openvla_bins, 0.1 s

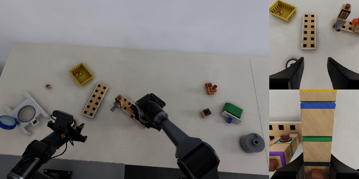R 48 147 887, 0 39 92, 77 59 -25, 31. L -247 147 810, 23 -22 95, 92 36 -14, 44. Camera 966, 0 -39 -92

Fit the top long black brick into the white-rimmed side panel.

128 128 128 128 128 128 0 128 128 128 128 128 128 113
